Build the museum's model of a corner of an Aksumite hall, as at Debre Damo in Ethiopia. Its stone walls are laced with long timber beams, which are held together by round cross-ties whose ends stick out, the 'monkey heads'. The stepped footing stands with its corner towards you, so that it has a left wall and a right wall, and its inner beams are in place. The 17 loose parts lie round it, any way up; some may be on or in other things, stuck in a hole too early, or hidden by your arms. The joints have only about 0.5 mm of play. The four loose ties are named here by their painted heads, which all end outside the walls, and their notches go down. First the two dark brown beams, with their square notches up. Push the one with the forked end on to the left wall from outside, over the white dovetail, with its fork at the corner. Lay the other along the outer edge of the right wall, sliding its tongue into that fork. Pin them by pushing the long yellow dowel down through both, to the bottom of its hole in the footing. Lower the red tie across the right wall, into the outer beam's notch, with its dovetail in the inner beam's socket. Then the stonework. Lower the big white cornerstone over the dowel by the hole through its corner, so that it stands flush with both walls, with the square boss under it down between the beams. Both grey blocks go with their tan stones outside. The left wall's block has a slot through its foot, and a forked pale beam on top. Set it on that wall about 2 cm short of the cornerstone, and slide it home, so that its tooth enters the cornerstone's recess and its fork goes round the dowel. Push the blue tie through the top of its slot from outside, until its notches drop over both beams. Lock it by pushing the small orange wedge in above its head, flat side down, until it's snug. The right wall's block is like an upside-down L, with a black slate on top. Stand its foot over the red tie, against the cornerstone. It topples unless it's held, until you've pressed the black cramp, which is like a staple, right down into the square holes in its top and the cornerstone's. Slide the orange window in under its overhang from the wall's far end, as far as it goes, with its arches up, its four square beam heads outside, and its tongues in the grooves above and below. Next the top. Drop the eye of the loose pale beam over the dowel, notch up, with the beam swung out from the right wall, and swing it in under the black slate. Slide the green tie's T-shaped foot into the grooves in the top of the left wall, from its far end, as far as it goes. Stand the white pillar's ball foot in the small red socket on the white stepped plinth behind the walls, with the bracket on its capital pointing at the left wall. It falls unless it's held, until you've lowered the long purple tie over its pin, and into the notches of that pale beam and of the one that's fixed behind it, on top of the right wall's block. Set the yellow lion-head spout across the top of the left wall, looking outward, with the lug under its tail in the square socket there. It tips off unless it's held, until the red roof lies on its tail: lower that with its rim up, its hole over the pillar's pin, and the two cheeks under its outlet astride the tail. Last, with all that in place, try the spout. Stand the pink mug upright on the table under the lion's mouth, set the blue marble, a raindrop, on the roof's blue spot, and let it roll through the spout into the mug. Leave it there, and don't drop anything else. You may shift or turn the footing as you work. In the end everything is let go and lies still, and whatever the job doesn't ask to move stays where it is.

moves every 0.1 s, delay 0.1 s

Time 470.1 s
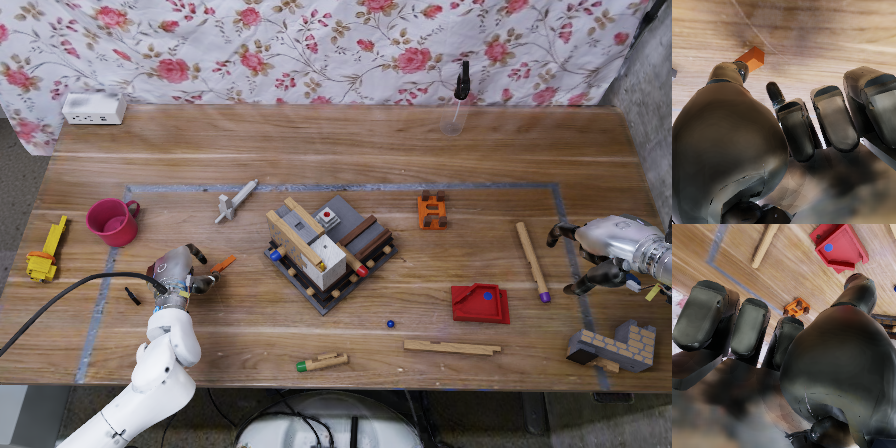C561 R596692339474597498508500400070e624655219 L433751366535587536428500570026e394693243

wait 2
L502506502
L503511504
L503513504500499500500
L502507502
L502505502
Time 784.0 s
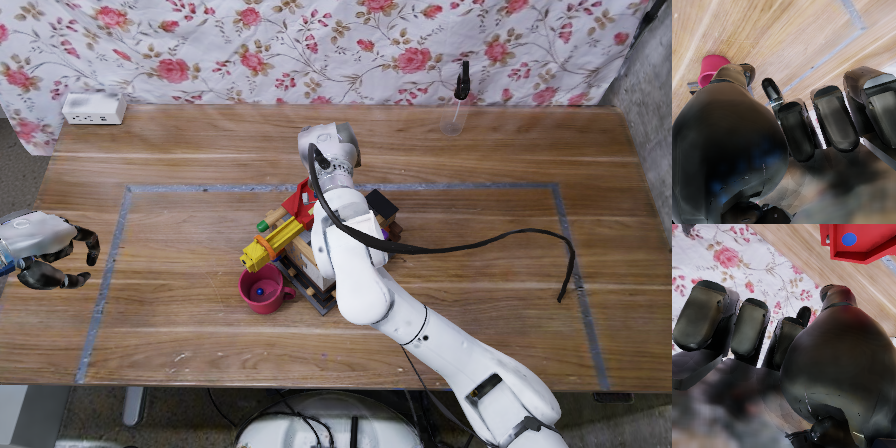C561 R493681384488591540494539408020e565686281 L400692340525597498509500600012e371664223

R535495485
R536496486498499501500
R535501486497499502500
R538504486496499501500
R525502492
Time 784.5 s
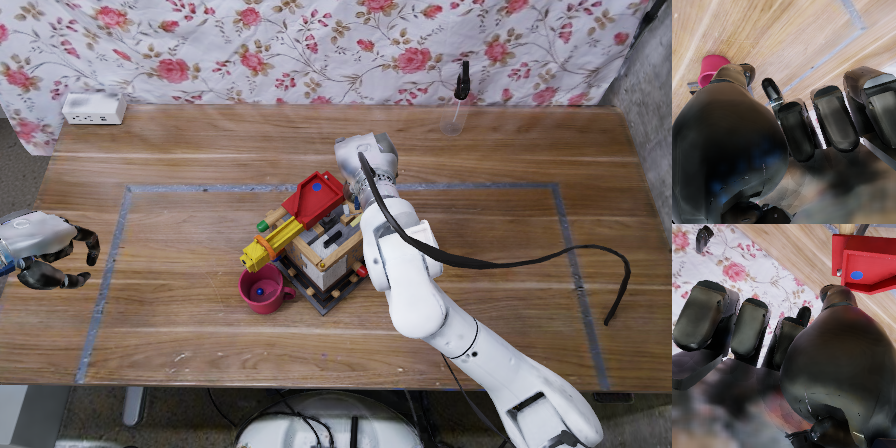C561 R510680376486593534496534406020e578687275 L400692340525597498509500600012e371664223

R525502492498500501500
R529504488497499501500
R538505487497500501500e539491482
R525501493e530489490
R525502492498500500500
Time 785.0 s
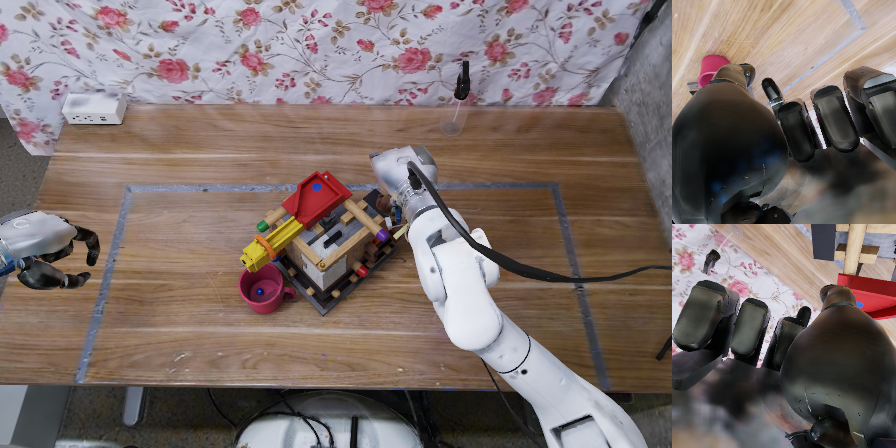C561 R523682371484594530496530405020e591685268 L400692340525597498509500600012e371664223

R528503488497498500500
R538504488497499500500
R526502493
R526502492499500501500e525487481
R529504488497499501500e530483475
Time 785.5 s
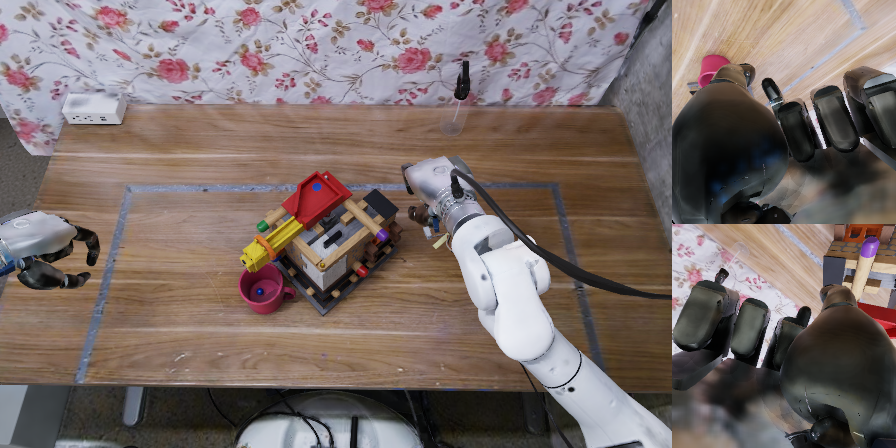C561 R534684365482595525499526403020e602681259 L400692340525597498509500600012e371664223

R540505488497500500500
R526502493
R526503492498500500500
R529504488497499501500
R538504488497500501500
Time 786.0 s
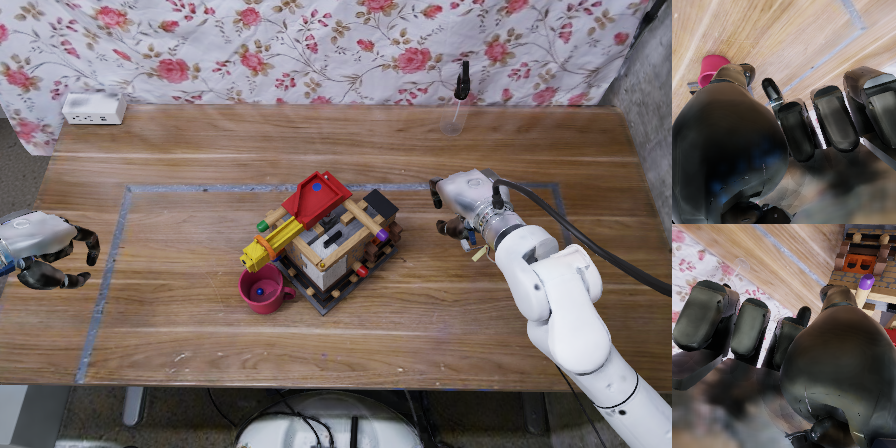C561 R547686359480596520501521402020e612676248 L400692340525597498509500600012e371664223

R528503493e513490479
R528503493498501500500e511490480
R532505489496499500500
R540506488496499501500
R528503494
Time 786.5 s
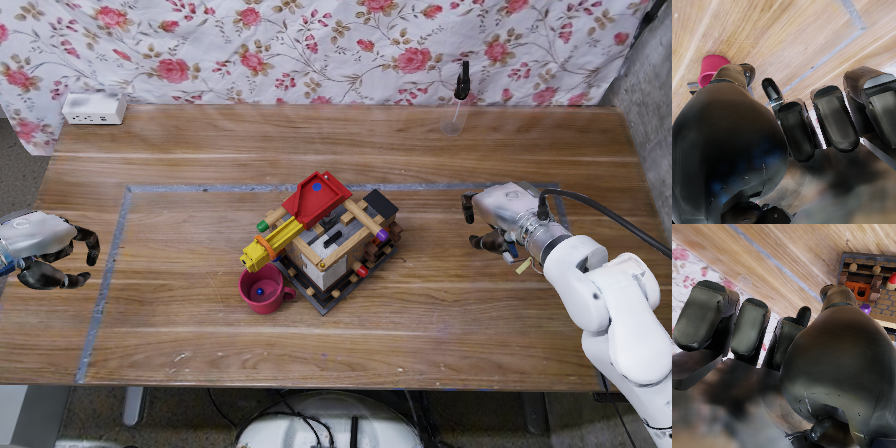C561 R561688353479597515504516401020e617673236 L400692340525597498509500600012e371664223

R527503493498501501500
R530504489497500501500
R539505487496500501500
R527503492497500501500
R527503492497500501500
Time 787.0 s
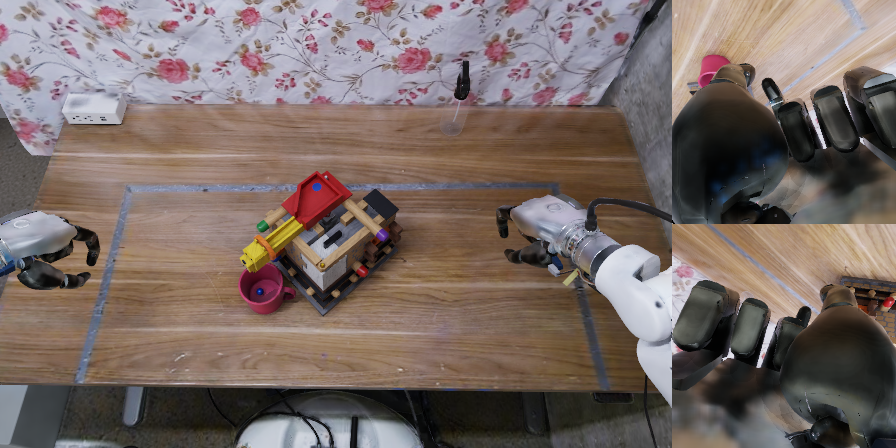C561 R574689348478597510504511401020e618673228 L400692340525597498509500600012e371664223

R531504489496499501500
R536505489496500501500
R526503493
R521502493497500501500
R519502493496499501500e506488495
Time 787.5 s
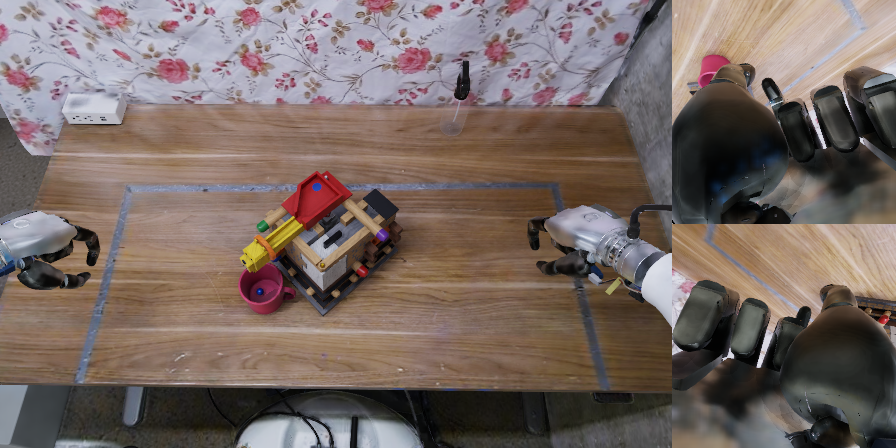C561 R585691343476597504507506400020e618672225 L400692340525597498509500600012e371664223

R519502495497500501500e507486495
R516502496498500501500
R513502496498500501500
R511501497
R510501497498500500500
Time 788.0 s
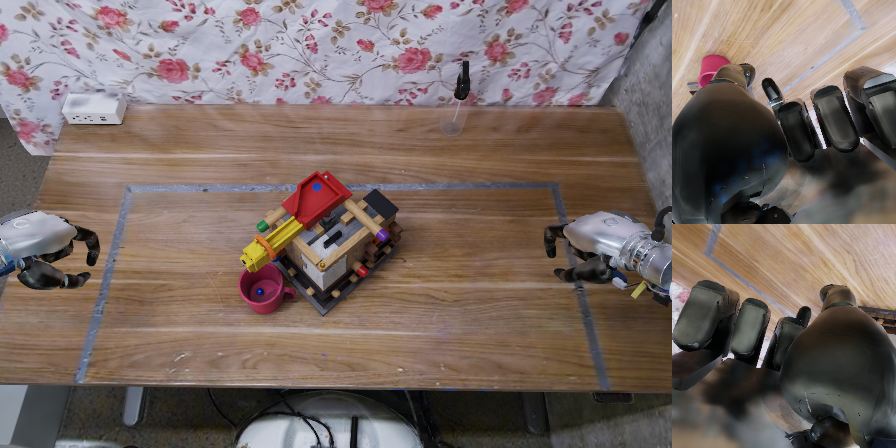C561 R592692340475597500508502400020e620668223 L400692340525597498509500600012e371664223

R509501497e504489498
R509500498498500500500e505488497
R508501497
R506501498
R503501499
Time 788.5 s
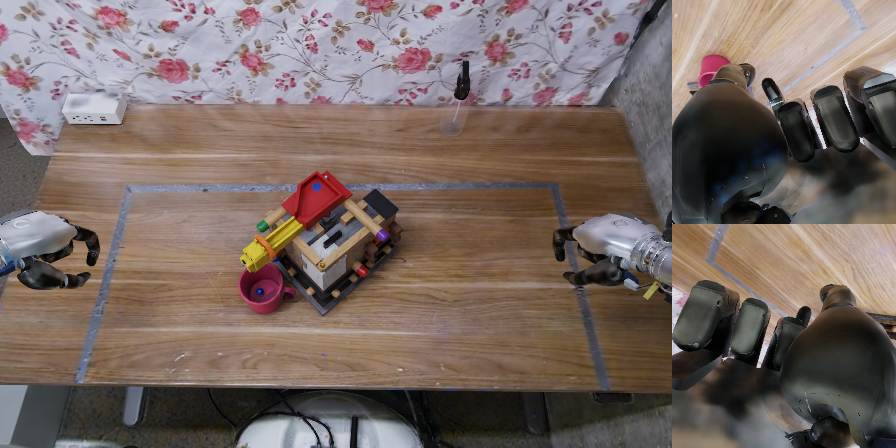C561 R595692339475597498509500400020e621666223 L400692340525597498509500600012e371664223

hold
hold
hold
hold
hold
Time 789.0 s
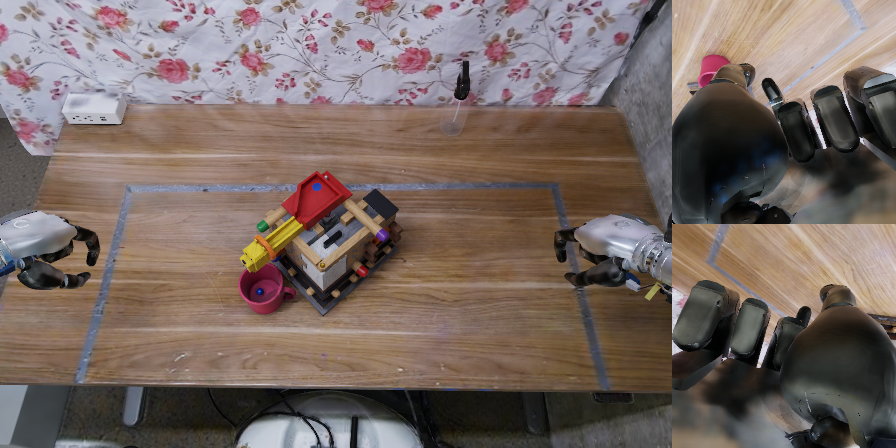C561 R595692339475597498508500400020e621666222 L400692340525597498509500600012e371664223

hold
hold
hold
hold
hold
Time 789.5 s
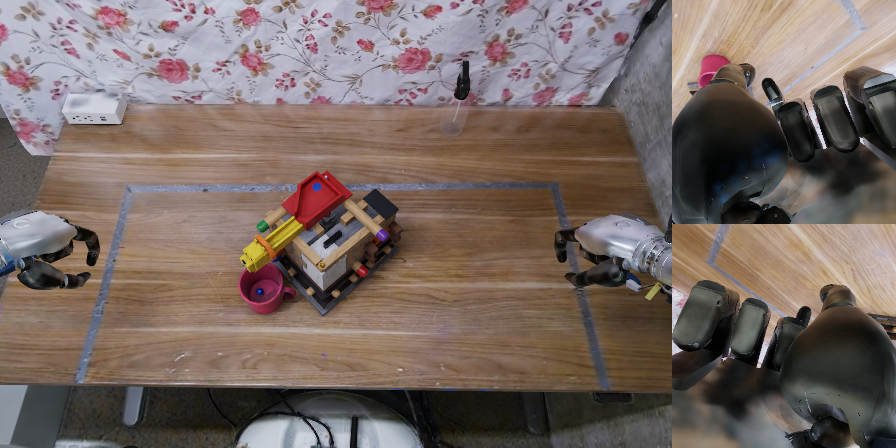C561 R595692339475597498508500400020e621666222 L400692340525597498509500600012e371664223

hold
hold
hold
hold
hold
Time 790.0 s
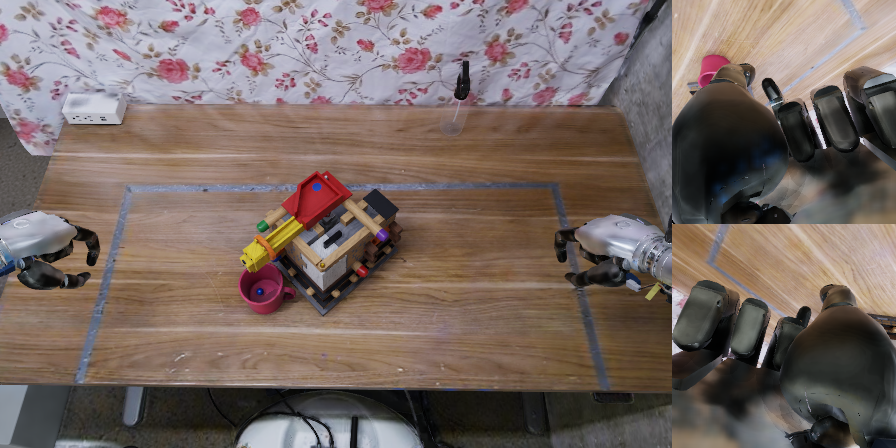C561 R595692339475597498508500400020e621666222 L400692340525597498509500600012e371664223

done
